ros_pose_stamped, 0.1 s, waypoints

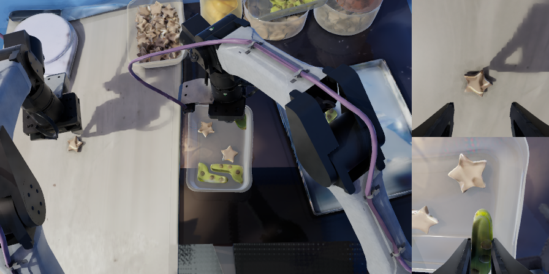R 398 -38 57, -4 -1 -100, 98 -22 -3, 16. L 410 296 77, 1 -1 -100, 5 -100 1, 47. Camera -1 8 860, 41 1 -91, -14 -99 -8
right_pose: {position: {x: 0.3983, y: -0.0375, z: 0.0570}, orientation: {x: -0.779, y: -0.626, z: 0.019, w: 0.006}}
right_gripper: {position: 0.0160}
left_pose: {position: {x: 0.4100, y: 0.2956, z: 0.0770}, orientation: {x: 1.000, y: 0.024, z: 0.004, w: 0.003}}
left_gripper: {position: 0.0466}

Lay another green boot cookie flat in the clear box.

right_pose: {position: {x: 0.4018, y: -0.0315, z: 0.0385}, orientation: {x: -0.779, y: -0.627, z: 0.002, w: 0.001}}
right_gripper: {position: 0.0132}
left_pose: {position: {x: 0.4050, y: 0.2975, z: 0.0538}, orientation: {x: 1.000, y: 0.012, z: -0.008, w: 0.003}}
